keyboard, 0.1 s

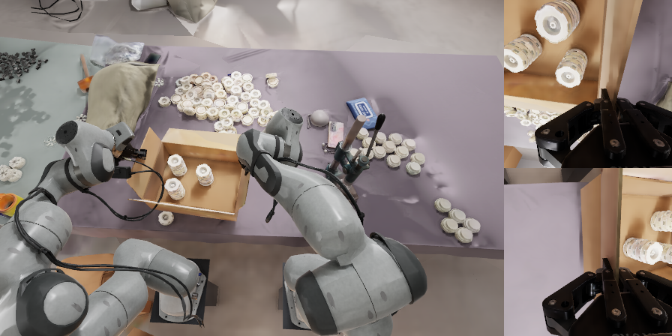R -18 910 451, -38 92 -6, -92 -37 15, 4. L -424 895 511, 18 93 32, -98 14 13, 4. Camera 1171, 0 89 46, 100 0 0

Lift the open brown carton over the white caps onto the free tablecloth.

R> d19 s1 x4 L> d19 s1 x4
